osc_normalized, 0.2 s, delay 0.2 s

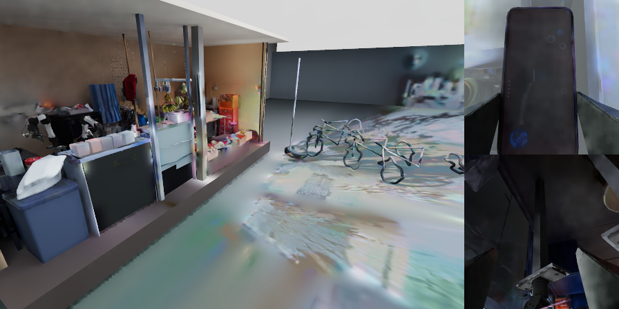R 287 -102 450, 3 -5 -100, -74 -67 1, 86. L 240 457 397, 73 -39 -55, -48 -88 -1, 79. Camera 2800 2283 1245, -94 -4 -35, -4 100 0

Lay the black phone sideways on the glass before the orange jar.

[0.000, 0.000, 0.000, 0.000, 0.000, 0.000, -1.00, 0.001, 0.001, 0.002, -0.013, 0.000, -0.003, -0.47]
